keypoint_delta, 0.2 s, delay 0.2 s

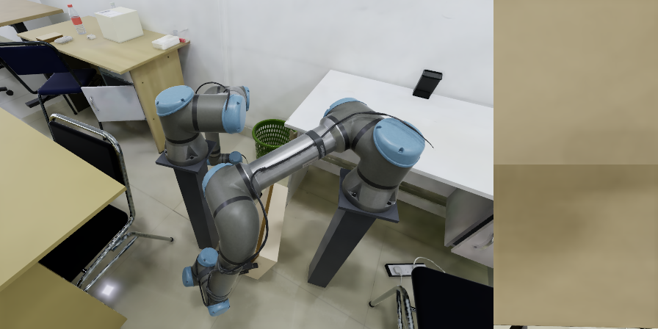R 29 1123 419, 86 43 29, 46 -88 -6, 88. L 130 1138 843, 70 25 -67, -30 95 4, 88. Camera 1314, 0 72 70, 100 0 0

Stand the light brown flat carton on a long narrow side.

R510507486511489499498493497 L519503480501494494495492495
